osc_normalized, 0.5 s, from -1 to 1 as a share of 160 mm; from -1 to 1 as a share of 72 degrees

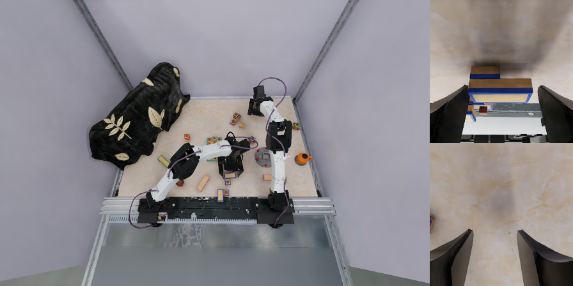R 572 -263 53, 53 -8 -85, -16 -99 -1, 53. L 162 -87 28, -14 -1 -99, 8 -100 0, 79. Camera -150 -21 979, 48 2 -88, 1 -100 -2

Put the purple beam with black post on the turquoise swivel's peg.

[-0.021, 0.027, 0.043, -0.015, 0.002, -0.067, -0.23, 0.003, 0.016, 0.186, -0.004, -0.010, -0.005, -0.85]
